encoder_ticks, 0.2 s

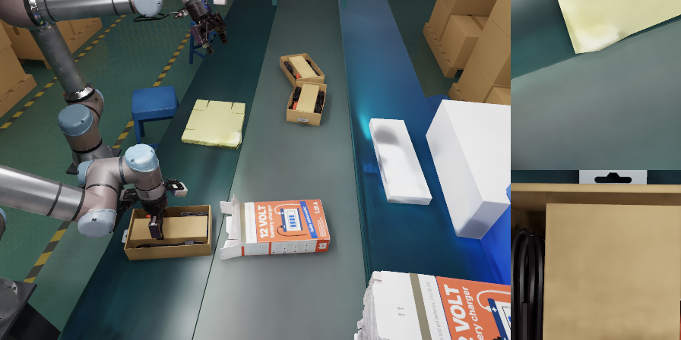R joints 110 -78 118 -129 -90 9, 411 -12 69, 0 0 -100, -21 98 0, 88. L joints 107 -95 93 -112 -107 34, 509 512 423, 47 -17 -87, 35 94 0, 87. Camera 789 -594 961, -10 70 -71, 99 14 0
3298,1161,3391,575,1028,2148,88,3262,962,3109,774,829,2432,87

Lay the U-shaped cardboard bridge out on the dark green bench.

3298,1169,3388,570,1028,2149,88,3262,962,3109,774,829,2432,88
